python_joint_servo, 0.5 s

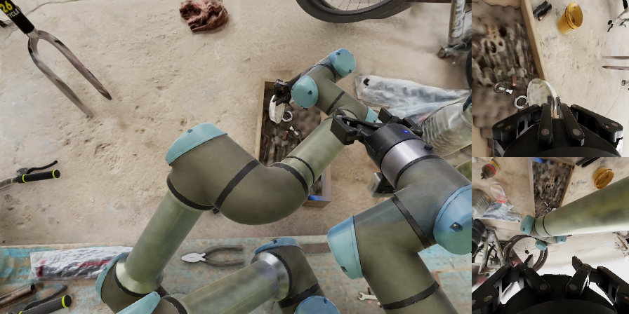R joints 22 -138 120 -101 -39 -50, 402 -252 618, 83 2 -56, 1 100 6, 88. L joints 44 -43 62 -99 -64 -23, 693 -178 221, 21 43 -88, 37 80 47, 13. Camera 102 27 1140, 38 -4 -92, -6 -100 3
right.servo_j([0.390, -2.412, 2.099, -1.762, -0.682, -0.875])
right.gripper.move(0.088)
left.servo_j([0.774, -0.752, 1.085, -1.735, -1.120, -0.396])
left.gripper.move(0.013)

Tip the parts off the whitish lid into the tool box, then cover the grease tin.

left.servo_j([1.020, -0.934, 1.435, -2.115, -1.632, -0.108])
left.gripper.move(0.000)
